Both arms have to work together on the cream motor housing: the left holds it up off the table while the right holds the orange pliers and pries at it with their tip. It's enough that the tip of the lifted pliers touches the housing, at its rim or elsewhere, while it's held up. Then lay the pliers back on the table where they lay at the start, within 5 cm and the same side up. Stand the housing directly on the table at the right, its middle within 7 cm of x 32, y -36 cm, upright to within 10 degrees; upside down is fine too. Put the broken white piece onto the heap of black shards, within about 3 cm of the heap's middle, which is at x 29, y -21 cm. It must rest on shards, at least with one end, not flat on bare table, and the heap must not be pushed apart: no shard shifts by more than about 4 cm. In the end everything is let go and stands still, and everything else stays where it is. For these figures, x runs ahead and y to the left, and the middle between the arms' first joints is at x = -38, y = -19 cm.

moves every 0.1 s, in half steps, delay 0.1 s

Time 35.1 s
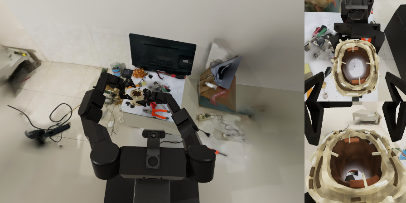C561 R473784422407532518519501598071e565759356 L470770422573568489484501401099e407725367

L521514493e504490507
L524518490e506486509
L516520487500508506500
L510502496
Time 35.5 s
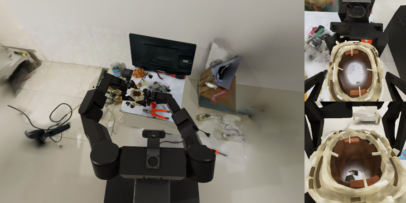C561 R473784422407532518519501598071e565759356 L472774422573568488484499401099e408724368

L514494497
L511494500e500488503
L511494500501502496460e500488503
L507498496501504501460
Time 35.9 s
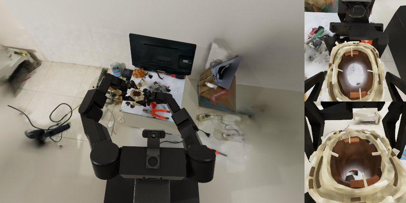C561 R473784422407532518519501598071e565759356 L473774422573567487483500401084e408723368

L506498494501502501460
L509496497500502497460
L507498499500502497460
L507498499501500499460
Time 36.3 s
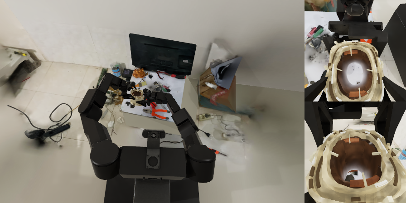C561 R474784422407532518519500598071e565759356 L473774422573567487483500402069e408722368

L504498499
L506498497
L504496499
L504498499
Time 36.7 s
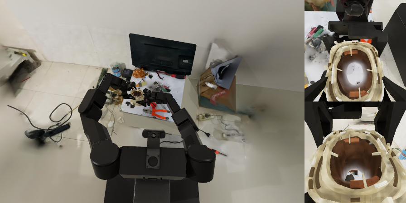C561 R474784422407532518519500598071e565759356 L473774422572568487483500402069e408723368

L504498499
L504498499
hold
hold
R499500501500500500529
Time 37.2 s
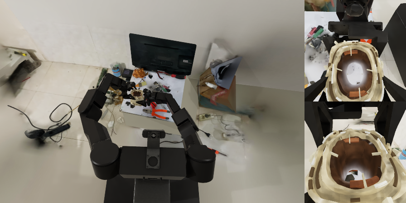C561 R474784422407532518519500598071e565759356 L473774421573568487483500402069e408723368

R499500501500500500529
R497500500500500500526
R501502501500500500507 L496502501
R504502501 L496502501
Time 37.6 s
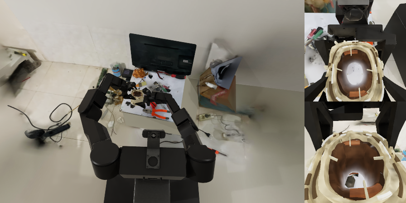C561 R473783421407531518519500598098e565759356 L474773421573567487482501402069e408723368

R504504501 L496504501
R504504501 L496504501
R504504501 L496502501
R503502500 L497502503
R521502496499502493500
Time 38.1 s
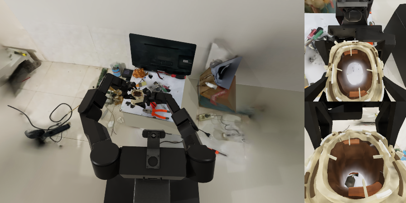C561 R473784421407531518519501598098e566759355 L474773421573567487482501402069e408723368

R538500493499502490500 L496502501
R560490489499502490500 L496502501
R575494488496504484500
R564492491500502489500
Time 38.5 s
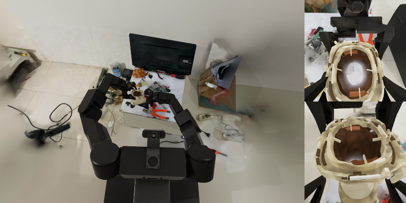C561 R483785419412544517520502598098e571760353 L474774421573567487482500402069e408723368

R557496484500502486500
R560504475497502480500
R555504474499502484500
R558510474497502483500
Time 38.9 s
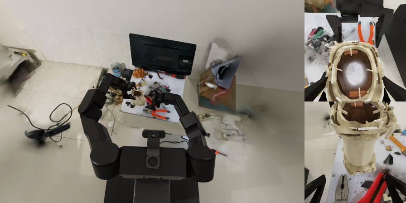C561 R493787415418554516519501598098e579761349 L474774421573567487482500402069e408723368

R557512467497500480500
R554514464497500480500
R550516465497500480500
R539514468497498483500
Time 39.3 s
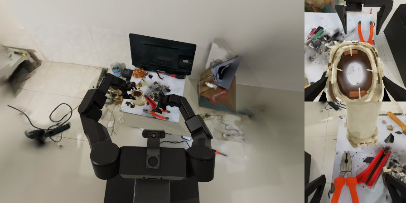C561 R506791410429569515521500598098e587762344 L474774421573567487482500402069e408723368

R527512471499498487500
R524510476499498490500
R519510476497498491500
R514508483499500493500
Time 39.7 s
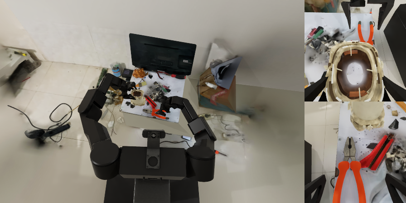C561 R512793406435575514521500598098e591762342 L474774421573567487482500402069e408723368

R510506485499498496500
R510506485499498496500
R513506485499500496500
R513508485499500496500
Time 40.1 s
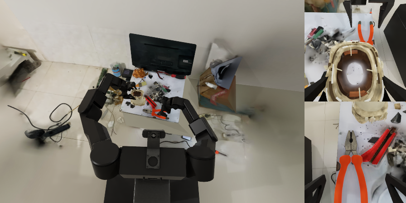C561 R514794405438577514521499598098e593762341 L474774421573567487482500402069e408723368

R512508483497498494500
R509506486
R503502492
R501502493
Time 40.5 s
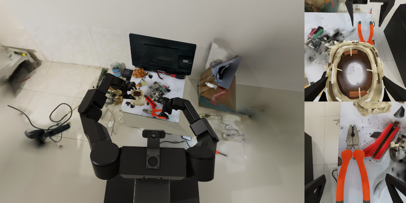C561 R516795403440579513521500598098e594761340 L474774421573567487483500402069e408723368

R501502493
R501502493
R501502493
R500502494
R499500496
hold
